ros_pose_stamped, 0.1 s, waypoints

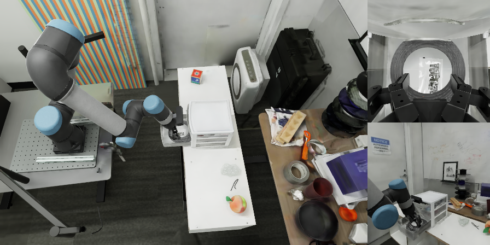R 567 -5 34, 34 -1 -94, -3 -100 0, 66. Camera 573 -531 1134, 2 46 -89, 100 -7 -1
pose: {position: {x: 0.5672, y: -0.0048, z: 0.0336}, orientation: {x: 0.985, y: -0.013, z: 0.171, w: 0.004}}
gripper: {position: 0.0659}

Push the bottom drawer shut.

pose: {position: {x: 0.5551, y: -0.0051, z: 0.0666}, orientation: {x: 0.985, y: -0.012, z: 0.172, w: 0.001}}
